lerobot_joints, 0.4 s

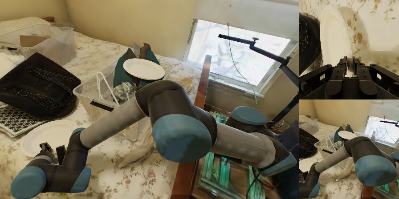R joints -146 -27 66 -153 -134 154, 723 434 76, 62 -43 -66, -49 44 -75, 10. Camera 217 562 715, 29 -70 -65, -90 -44 8
{"j1.pos": -146.4, "j2.pos": -26.5, "j3.pos": 66.2, "j4.pos": -152.5, "j5.pos": -134.5, "j6.pos": 153.8, "grip.pos": 12}

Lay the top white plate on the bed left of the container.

{"j1.pos": -146.3, "j2.pos": -25.2, "j3.pos": 65.8, "j4.pos": -153.4, "j5.pos": -134.5, "j6.pos": 153.8, "grip.pos": 0}
